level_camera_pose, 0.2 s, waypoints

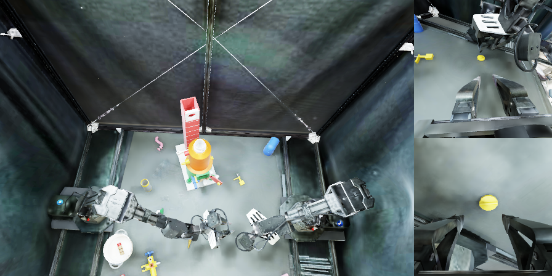R 293 1164 155, 22 96 15, -62 1 78, 54. L 146 1145 141, 92 37 11, 22 -25 -94, 27. Camera 1226, 4 90 44, 100 -4 0
R573791289522596515438501578054 L536786285592537511522475406027

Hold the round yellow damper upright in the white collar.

R572793291521596516436502577054 L536786285592537511521475406027
